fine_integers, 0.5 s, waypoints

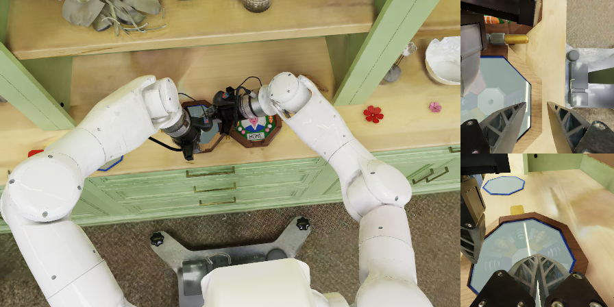R 571 56 245, 18 76 -62, 97 -23 0, 0. L 484 87 250, 0 -26 -96, -100 -1 0, 26. Camera 89 35 1233, 34 -4 -94, -11 -99 0
57130,5553,24475,-19021,-15055,-9198,0,48446,8666,24985,20913,-20673,2776,2557

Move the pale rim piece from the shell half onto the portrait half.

57100,5570,24446,-19011,-15056,-9185,0,48470,8540,24049,20935,-20659,2767,2299
